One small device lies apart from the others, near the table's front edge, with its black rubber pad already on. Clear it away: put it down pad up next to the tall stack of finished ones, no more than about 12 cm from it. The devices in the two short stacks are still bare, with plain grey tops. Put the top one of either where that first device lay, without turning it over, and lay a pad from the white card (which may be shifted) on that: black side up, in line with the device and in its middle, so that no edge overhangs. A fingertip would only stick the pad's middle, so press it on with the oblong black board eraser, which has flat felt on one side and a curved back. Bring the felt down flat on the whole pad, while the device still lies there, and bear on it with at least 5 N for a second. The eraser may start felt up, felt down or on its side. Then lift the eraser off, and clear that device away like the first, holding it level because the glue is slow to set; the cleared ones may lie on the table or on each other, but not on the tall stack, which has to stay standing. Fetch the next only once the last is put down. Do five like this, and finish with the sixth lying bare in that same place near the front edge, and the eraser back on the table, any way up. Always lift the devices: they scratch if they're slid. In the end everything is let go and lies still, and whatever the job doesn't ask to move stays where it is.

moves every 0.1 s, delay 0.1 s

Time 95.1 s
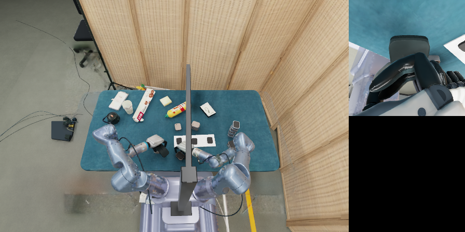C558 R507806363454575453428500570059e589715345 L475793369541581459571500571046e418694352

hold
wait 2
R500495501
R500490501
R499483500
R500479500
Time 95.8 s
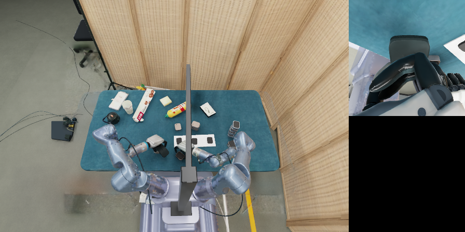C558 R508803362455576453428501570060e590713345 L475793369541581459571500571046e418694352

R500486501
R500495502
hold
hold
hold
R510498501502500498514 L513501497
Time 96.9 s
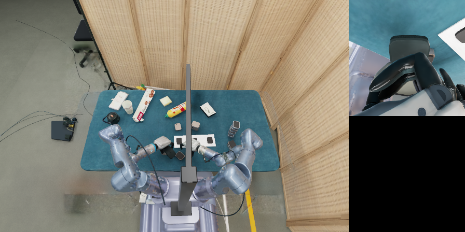C558 R521798366461583461428499569070e596705344 L490795366541582459571500571046e425700354

R521499503503500496500 L524501495
R526498503505500495500 L529504496500498500490
R530498505505501495500 L534503493
R521499503503500496500 L524502495
R518499502503500497500 L515508497
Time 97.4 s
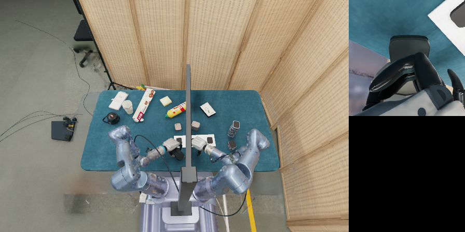C558 R531797368467588466428500569070e601701342 L502796364542581459570500572046e432705356

R516499501503500497500 L509512499
R515500502503500497500 L507513499
R512499502 L506511498
R511500501502500498500 L505508498
R507501500 L502506499
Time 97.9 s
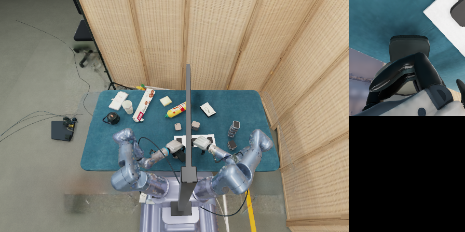C558 R539796369471591471428499569070e603699341 L507802363542581459570500572046e436710355

R502501499 L501505500
L499506499
L498506498
L497507497
L496508497
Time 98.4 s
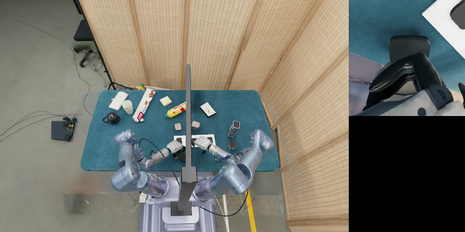C558 R539796369472592471428499569070e604699340 L507803363543581460569498572046e436712354

L496507497
L495507496
L495507496
L495507496
L495507496
L495506496
L495506496
L495507496
L495507496
L495506496
L495506496
L495507496
L495507496
L495506496
L495506496
L495507496
L495507496
L495506496
L496504497
L496502498
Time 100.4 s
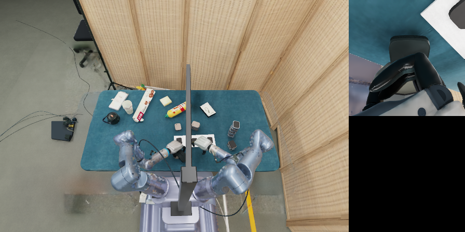C558 R539796369472591471428500569070e604699340 L507803363544581461569498572046e436713354

L497500499
L499497501
R500499500 L499494501
L500492501
R487498498 L496483501
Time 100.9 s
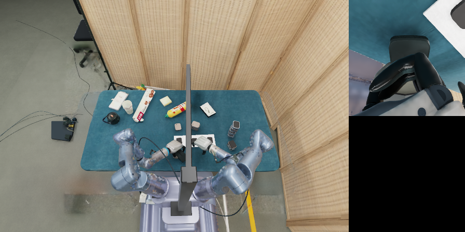C558 R539796369472591471428500569070e603699340 L507802363542581459570500572046e435710355

R475497496 L491474503500501500490
R463494493 L479480507501502500490
R462493493 L469490507
R461492493 L462497504500502501490
R475495495 L476498503
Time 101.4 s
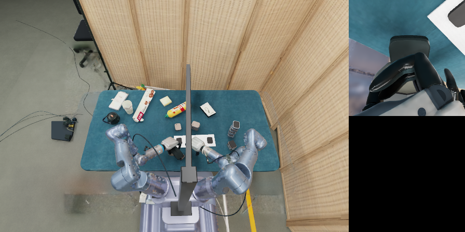C558 R524794366473592471428500569070e597704344 L496793365542580458571500570046e428700356

R479499496 L476501504500503501490
R478502497 L472501504500503500490
R474501496 L468503506
R480501497 L476502503500502500490
R489503499 L480501502
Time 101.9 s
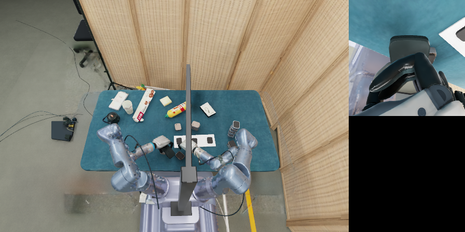C558 R514795364472592471428500569070e590709347 L483793367541580456573500568046e421696353

R495504500 L483500502
R498504501 L487500502501501501490
R498503500 L489499503
R498503500 L491499502
R498503499 L491500502
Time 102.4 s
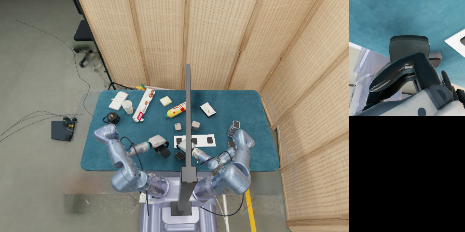C558 R513797364472592471428500569070e588712347 L477793368539581456575500567046e418694352

R499503499 L492500501500501500490
R499502500 L493500501
R499503500 L497499501
R499504500
R499502499
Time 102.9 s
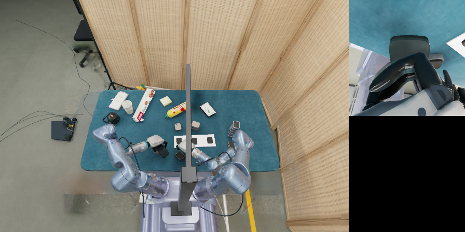C558 R513798364472592471428500569070e587713347 L475793368539581456575500566046e418694352

hold
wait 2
R493503499
R486507498499499500500
R486512499
R490515499
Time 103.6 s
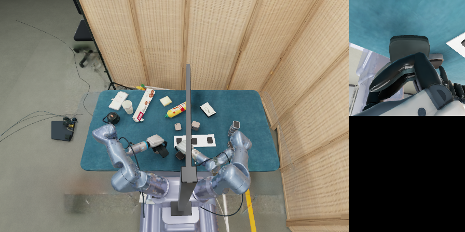C558 R509801363472591470428500569070e585716346 L475793368539581456575500566046e418694352

R495519499
R498521499
R500516500500500500494
R499509499500499500494
R500504500500499500489
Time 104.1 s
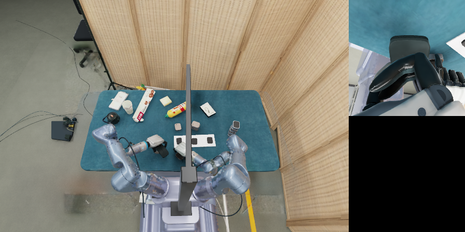C558 R508809363472591470427500569070e582721344 L475793368539581456575500566046e418694352

R500502500500500500491
R500501500500500500493
R500500500500500500495
R501500501500500500493
R501500501500500500495
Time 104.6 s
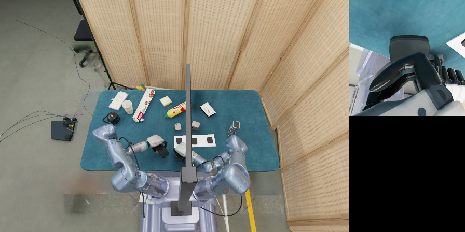C558 R507810363472591470427500569057e582722344 L475793368539581456575500566046e418694352

R501501501500500500486
R501501501500500500486
R501496500500500500486
R501491500
R504481502501501500490
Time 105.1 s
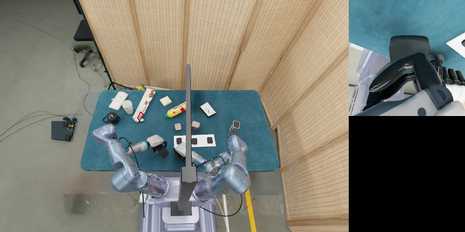C558 R508809363472591469427501568057e583720345 L475793368539581456575500566046e418694352

R507472504501503500490
R518475507500504501490
R528481508500505501490
R535485509501505500490
R521490505501503500490
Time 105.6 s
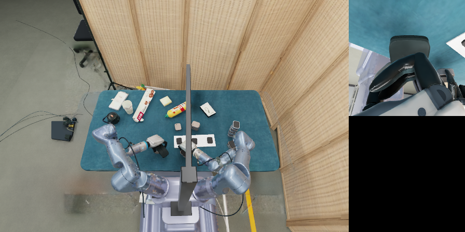C558 R517799365470591471431500572057e590713345 L475793368539581456575500566046e418694352

R522493506501503500490
R528492505500504501490
R537492508500504499490
R524494505500502499490
R524495506501503500490
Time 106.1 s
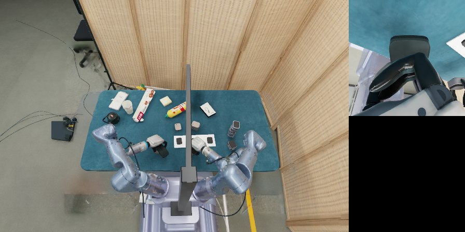C558 R532795368469591474436501577057e600704342 L475793368539581456575500566046e418694352

R529494505500504501490
R537495508501504499490
R525496506501503499490
R525497506500503500490
R529496506500503501490
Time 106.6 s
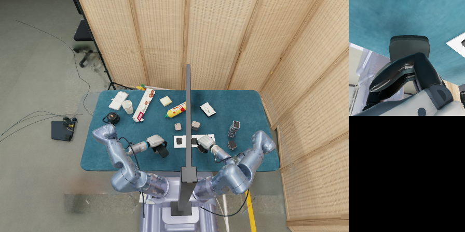C558 R545793370466591475441500581057e606698338 L475793368539581456575500566046e418694352

R538496509501504498490
R526497505501503499490
R525497506501503499490
R530497506500503500490
R537497509501504499490
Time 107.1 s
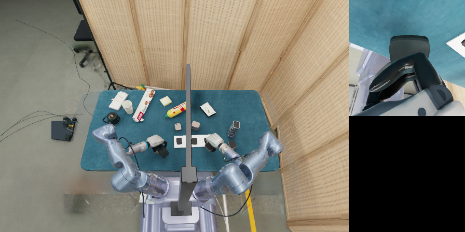C558 R561791374464591478448500585057e611692333 L475793368539581456575500566046e418694352

R526498506501503499490
R525499505501503500490
R530499506500503500490
R539499508500504498490
R526499506
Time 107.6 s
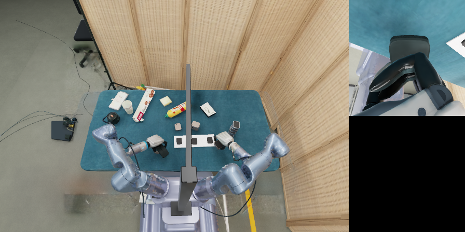C558 R577791377463591481454500589057e614688329 L475793368539581456575500566046e418694352

R525500505501502499490
R529501506500503500490
R537501508501505499490
R526500506501503499490
R520503504500502500490
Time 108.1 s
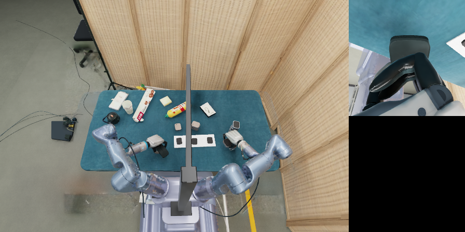C558 R592791380462591483460500592057e615688327 L475793368539581456575500566046e418694352

R519504504500502500490
R519505503
R513504503501501500490
R510503503
R506502502500501500490
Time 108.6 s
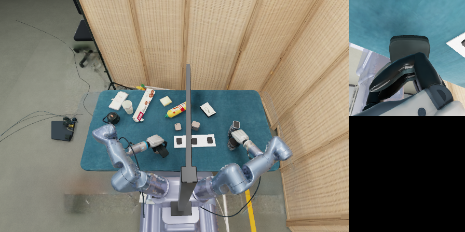C558 R600793382462591485463500593057e616690326 L475793368539581456575500566046e418694352

R502504501
R500506501
R500508500
R500508500
R499505500
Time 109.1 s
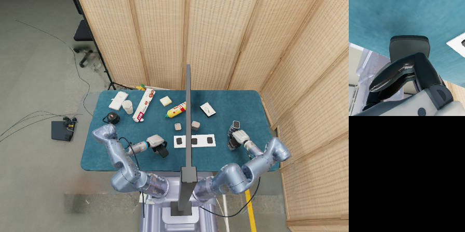C558 R602796382463591485463500593057e616692326 L475793368539581456575500566046e418694352

R498503501
R498504501
R498503500
hold
hold
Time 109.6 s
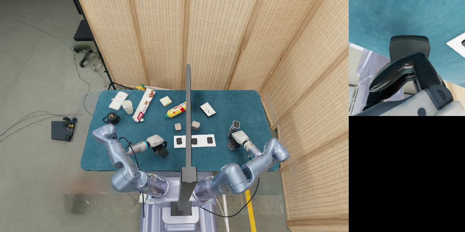C558 R602797382463591485463500593057e616694326 L475793368539581456575500566046e418694352

hold
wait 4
R500500500500501501514
hold
R500500501500500500516
R500499501500500500510
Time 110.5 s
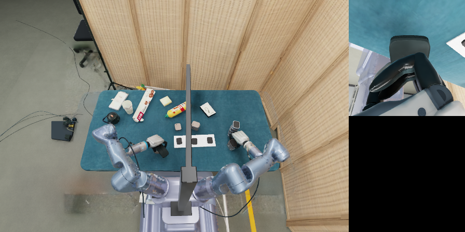C558 R601797382462591485463500593063e616694326 L475793368539581456575500566046e418694352

R500495500500500500509
R500491500500500500507
R501481501500500500505
R501474501
R492477496
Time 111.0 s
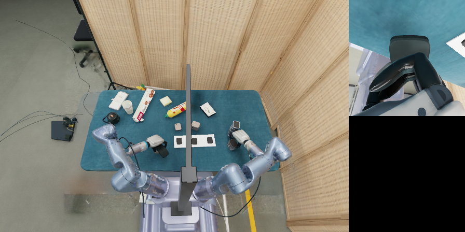C558 R601792382461591485463500593069e616690326 L475793368539581456575500566046e418694352

R482483491499501501500
R471489495499502503500
R468492504499503503500
R463495505499503504500
R477497503
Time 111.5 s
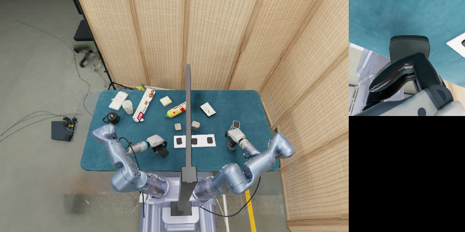C558 R588785381459590485466500594069e615683328 L475793368539581456575500566046e418694352

R476499504499502503500
R471499508499502502500
R461498509499502504500
R474499506499502503500
R475500507499501503500
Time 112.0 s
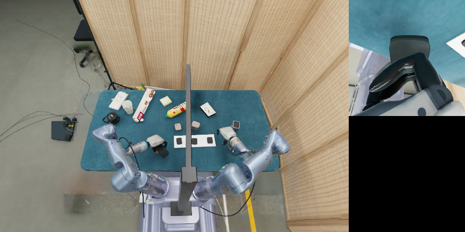C558 R574785384455588485469500595069e612684333 L475793368539581456575500566046e418694352

R471501510499502503500
R462500511499502504500
R474500507499501503500
R475501508499501503500
R471503511499502502500
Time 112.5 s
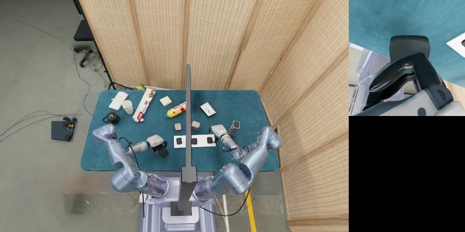C558 R561786389451586485472500596069e606688339 L475793368539581456575500566046e418694352

R463501513499502503500
R475501508499502503500
R475502508499501503500
R472503512499502502500
R464502514500502503500
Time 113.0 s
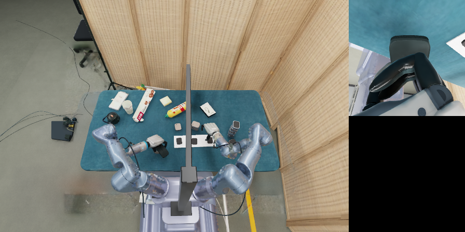C558 R546786394447584486474500597069e598692346 L475793368539581456575500566046e418694352

R476502509
R477503509499501502500
R472503514499502502500
R464503515500501503500
R476503509
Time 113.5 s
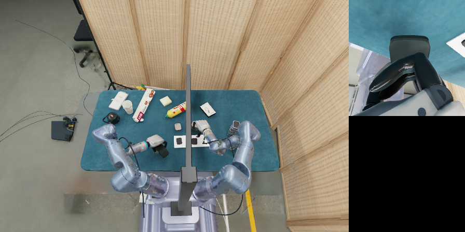C558 R532788401444582487477500597069e588697351 L475793368539581456575500566046e418694352

R478505509499501502500
R473506514499502503500
R465506516499502503500
R477504510
R478505511499501502500
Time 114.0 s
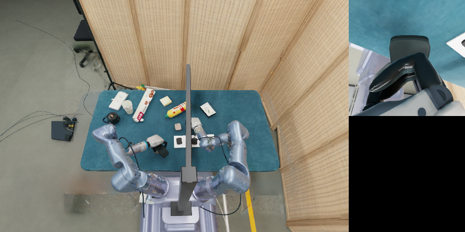C558 R520790407441580488480500598069e578701354 L475793368539581456575500566046e418694352

R475509516499502503500
R469509517500501503500
R478507510500501502500
R484508510499501502500
R487510512
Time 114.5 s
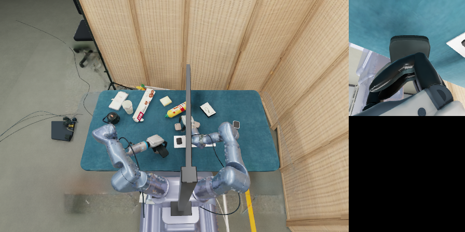C558 R509794414437577490483499599069e568706355 L475793368539581456575500566046e418694352

R487509512500501502500
R489508509
R491506507
R493503504
R496504503499500501500
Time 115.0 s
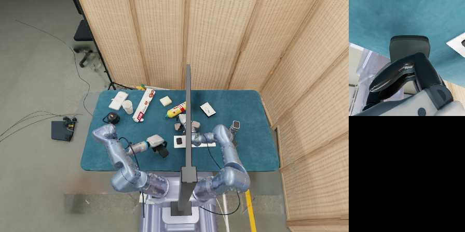C558 R504798420436576490484499599069e562711354 L475793368539581456575500566046e418694352

R498505503
R499506504
R499506503
R499505501
R499505500
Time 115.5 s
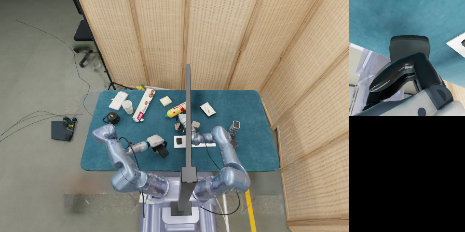C558 R504800421435576490484500599069e561712354 L475793368539581456575500566046e418694352

R500504499
R500502499
hold
hold
R500510500
R501519500
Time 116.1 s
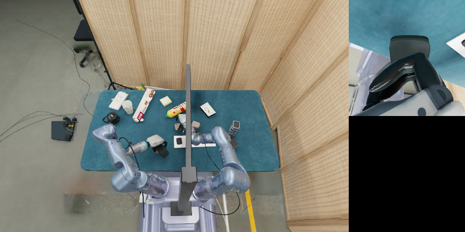C558 R504802422435575490485499599069e560715352 L475793368539581456575500566046e418694352

R501522497
R500519497
R500513499500500500493
R500508499500500500493
R500504499500500500483
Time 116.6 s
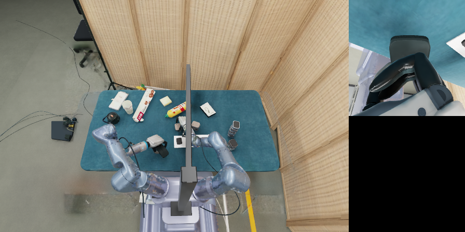C558 R504809421435575490485500599069e557721349 L475793368539581456575500566046e418694352

R500502499500500500485
R500501500500500500484
R501501500500500500486
R500497499499500500486
R500492499499500500486
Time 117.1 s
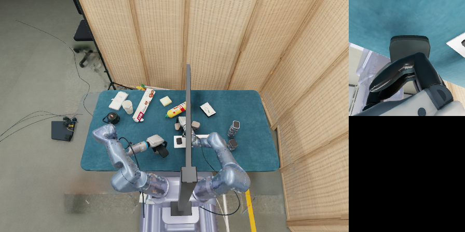C558 R504810421435575490485500599057e558720350 L475793368539581456575500566046e418694352

R500482495500498500490
R501474492501496500490
R504480481501495500490
R506488472501494500490e520483506
R504492466500492500490e518487504
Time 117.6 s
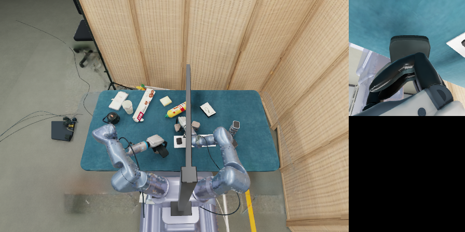C558 R504802412435575484477500597057e565713353 L475793368539581456575500566046e418694352

R504494480501495499490
R505496481501496500490
R504497472501493500490
R504498465500492500490
R504497478500495500490
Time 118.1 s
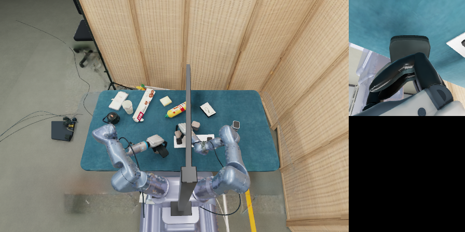C558 R505800396438575477465500594057e572711353 L475793368539581456575500566046e418694352

R504498479501495500490
R504499472501494500490
R503501464500492500490
R503500477500495500490
R503501478501495499490
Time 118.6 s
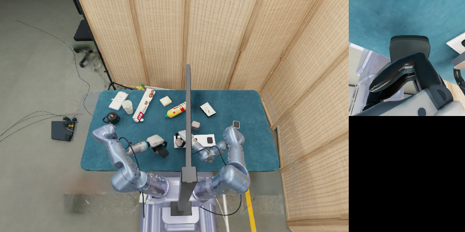C558 R506800383440575470456500590057e577711352 L475793368539581456575500566046e418694352

R504503472501493499490
R503505465500492500490
R502503476500495500490
R501505481500496500490
R501507482500496501490
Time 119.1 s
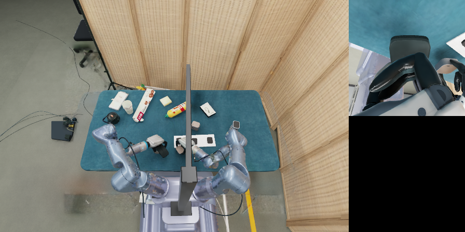C558 R507802370445576465447500584057e580714349 L475793368539581456575500566046e418694352

R501509481500495500490
R501507486500496500490
R501505490
R501503494500499500490
R500504497
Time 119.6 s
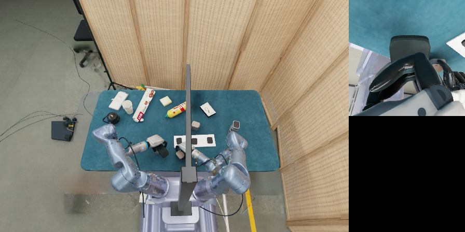C558 R508805363446575461442500581057e581717348 L475793368539581456575500566046e418694352

R500506499
R500507499501499500490
R500507499
R500505499
R500504500
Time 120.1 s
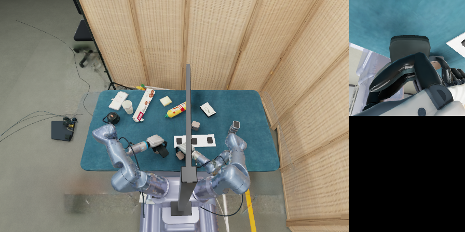C558 R508808362447575462441500581057e580719346 L475793368539581456575500566046e418694352

R500504500
R500503500
R500501499
hold
hold
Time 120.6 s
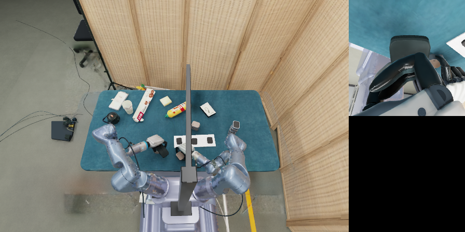C558 R508809363447575461441500581057e580720346 L475793368539581456575500566046e418694352

R500500500500500500514
hold
R500500500500500500516
R500500500500500500510
R500495500500500500509
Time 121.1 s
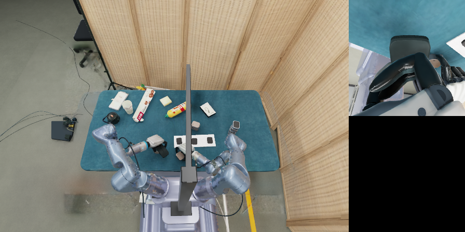C558 R508809363447575461441500581065e580720346 L475793368539581456575500566046e418694352

R500491500500500500507
R501484502500500500505
R501480503
R501476509500505500495
R501475514500510500495
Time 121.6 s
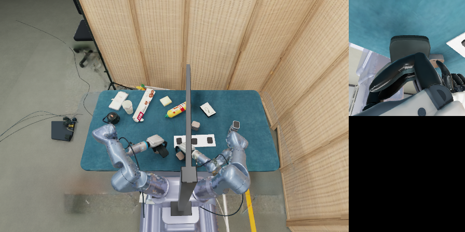C558 R508802363446575462442501582069e581716348 L475793368539581456575500566046e418694352

R502480525500515501500
R504486533500517501500
R503491525501512500500
R501496524500511500500
R502501526499513500500
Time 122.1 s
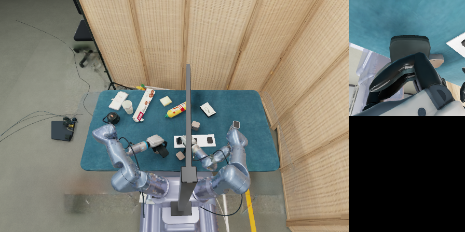C558 R509796375439575475463500593069e580714349 L475793368539581456575500566046e418694352

R503500526500511500500
R501504519500509500500
R500507516500508500500
R500507512500507500500
R500505511500506500500
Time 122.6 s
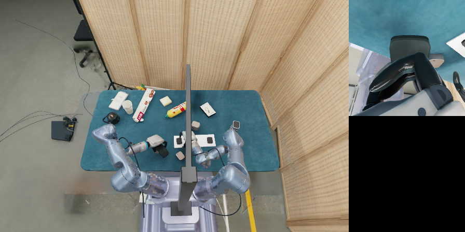C558 R511798385436575486479500598069e576716349 L475793368539581456575500566046e418694352

R500504509500505500500
R499504505500503500500
R499506502500503500500
R499507502
R500505501500502500500
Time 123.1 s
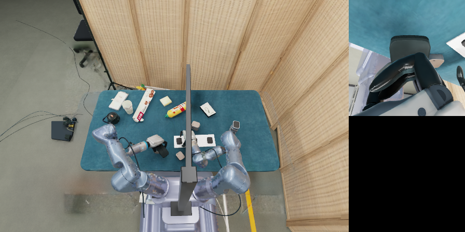C558 R511800388435575490486500599069e574719349 L475793368539581456575500566046e418694352

R500504501
R500504500
R500503500
hold
hold
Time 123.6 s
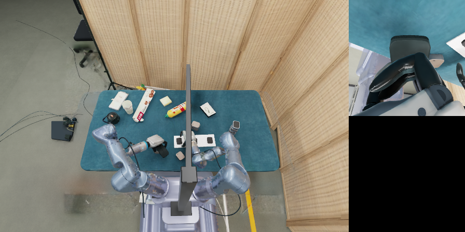C558 R511802388435575491487500599069e572721348 L475793368539581456575500566046e418694352

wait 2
R494503506
R488506512
R487511511
R490517508
R494515503
